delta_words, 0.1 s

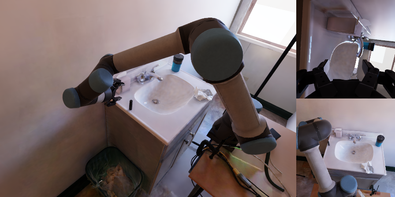R -80 529 647, 53 41 74, 16 -91 39, 67. Camera 626, 8 65 75, 99 -12 0

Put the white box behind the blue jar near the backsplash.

R right 1 up 7 away 1 tipleft 1 close 1
